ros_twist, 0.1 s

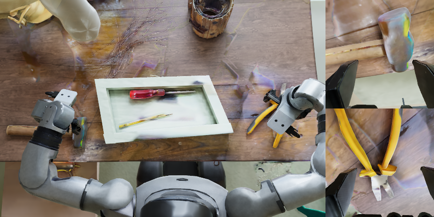R 243 -282 79, -6 4 -100, 58 81 0, 77. L 175 335 72, -19 6 -98, -26 -97 -1, 62. Camera 145 -1 858, 12 6 -99, 2 -100 -6

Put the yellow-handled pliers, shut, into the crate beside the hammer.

right_twist: {linear: {x: -0.002, y: -0.019, z: -0.005}, angular: {x: -0.02, y: 0.01, z: 0.03}}
right_gripper: {position: 0.078}
left_twist: {linear: {x: 0.003, y: -0.021, z: 0.002}, angular: {x: -0.03, y: 0.08, z: 0.24}}
left_gripper: {position: 0.063}
